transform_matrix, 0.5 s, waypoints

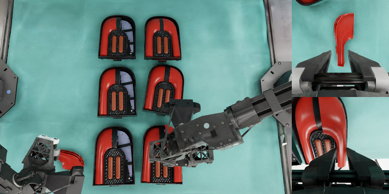R -197 -105 76, -21 -5 -98, -2 -100 6, 19. L -199 226 77, 24 -6 -97, -94 22 -25, 36. Camera -192 -10 791, 23 -1 -97, 1 -100 1
right matrix: 0.978 -0.017 -0.210 -0.197 -0.029 -0.998 -0.053 -0.105 -0.209 0.058 -0.976 0.076; gripper: 0.019
left matrix: -0.224 -0.945 0.239 -0.199 -0.975 0.215 -0.063 0.226 0.008 -0.247 -0.969 0.077; gripper: 0.036

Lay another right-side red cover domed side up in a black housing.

right matrix: 0.981 -0.027 -0.191 -0.197 -0.043 -0.996 -0.080 -0.103 -0.188 0.087 -0.978 0.062; gripper: 0.000
left matrix: -0.215 -0.947 0.240 -0.183 -0.977 0.207 -0.060 0.210 0.007 -0.247 -0.969 0.037; gripper: 0.026
